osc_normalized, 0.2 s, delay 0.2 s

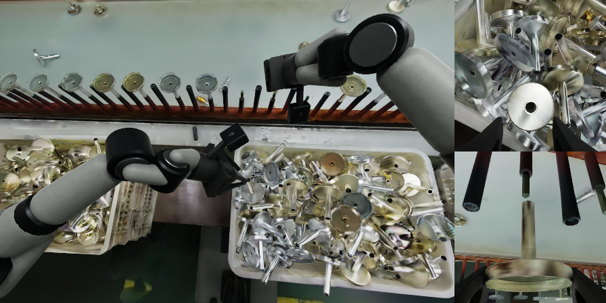R 623 -95 240, 53 15 -83, -24 97 2, 63. L 372 -1 200, 1 -68 -73, -80 -45 40, 37. Base. Camera 290 -9 651, 30 8 -95, 7 -100 -7

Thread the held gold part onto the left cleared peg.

[0.001, -0.001, -0.004, 0.000, 0.000, 0.000, 0.00, 0.009, -0.001, 0.007, -0.005, -0.002, 0.000, 0.16, 0.000, 0.000, 0.000]
